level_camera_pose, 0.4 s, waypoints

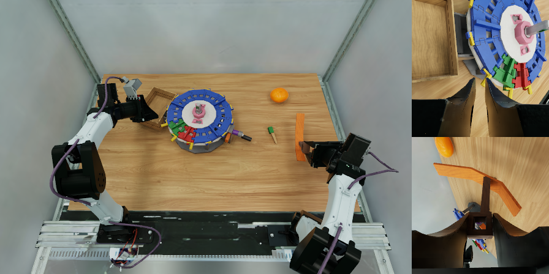R 349 782 410, -1 67 74, -2 74 -67, 34. L -220 794 565, 68 50 54, 73 -53 -43, 14. Camera 941, -2 86 50, 100 2 0
R587696352499567574498574433034 L445698391568550554573447457014

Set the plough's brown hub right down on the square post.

R577687358490551585525584452017 L443689369562549561578474442026
